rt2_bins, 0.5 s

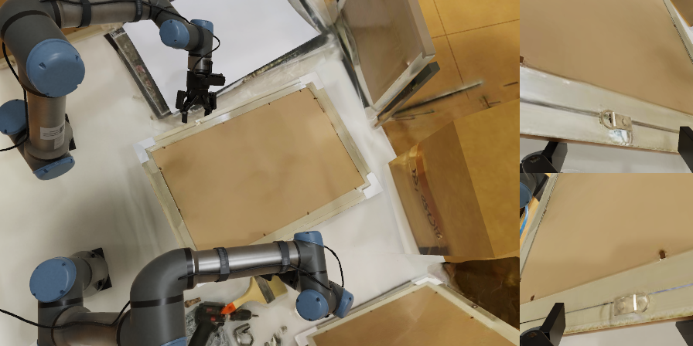R 562 -365 88, -58 68 -44, 71 15 -69, 88. L 503 103 89, -39 -81 -44, -73 -3 69, 87. Camera 573 -352 1315, 6 18 -98, 95 -32 0

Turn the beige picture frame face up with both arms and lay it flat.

0 129 140 143 108 163 68 19 146 130 142 126 158 152 17
